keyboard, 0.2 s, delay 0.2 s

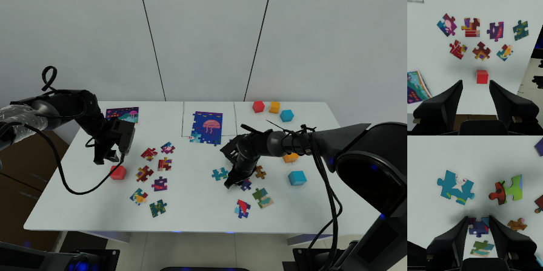R 127 605 254, 1 100 -1, 74 0 67, 43. L -289 490 301, 0 100 -1, 2 -1 -100, 56. Camera 617, -1 80 60, 100 1 0

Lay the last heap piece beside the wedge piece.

R> d10 r17 z15 L> d19 f1 s1 q6 z25
